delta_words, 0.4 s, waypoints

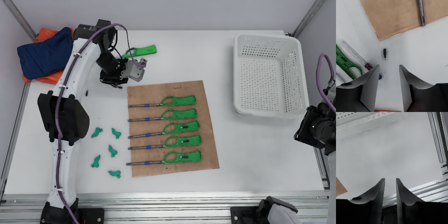R 407 685 221, 19 87 45, 92 0 -39, 20. L -184 794 466, 36 93 -6, -25 3 -97, 28. Camera 870, 1 92 39, 100 -1 0

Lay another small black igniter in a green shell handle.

R right 0 close 1 L right 1 down 32 away 8 tipnear 2 open 1
